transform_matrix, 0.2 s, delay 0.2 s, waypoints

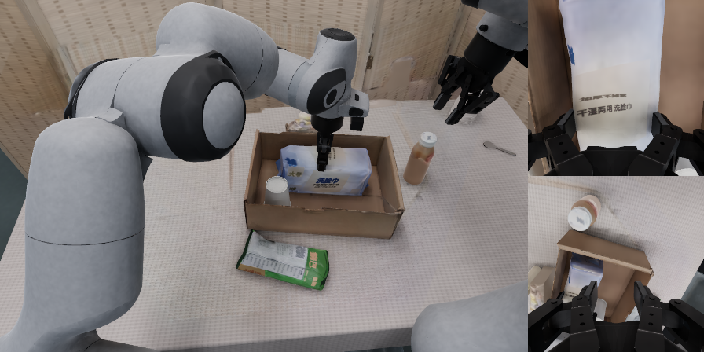R 481 -352 301, -6 30 -95, -99 -17 1, 40. L 560 -124 102, -5 2 -100, -97 22 5, 75. Camera -112 44 825, 65 -2 -76, -7 -100 -3
right matrix: 0.159 -0.986 -0.058 0.481 -0.939 -0.169 0.298 -0.352 -0.304 0.007 -0.953 0.301; gripper: 0.040
left matrix: -0.224 -0.973 -0.048 0.560 -0.975 0.223 0.020 -0.124 -0.009 0.051 -0.999 0.102; gripper: 0.075

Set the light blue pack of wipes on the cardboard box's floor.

right matrix: 0.166 -0.985 -0.056 0.480 -0.936 -0.175 0.306 -0.352 -0.311 0.002 -0.950 0.302
left matrix: -0.222 -0.974 -0.047 0.562 -0.975 0.221 0.017 -0.124 -0.006 0.050 -0.999 0.100; gripper: 0.085
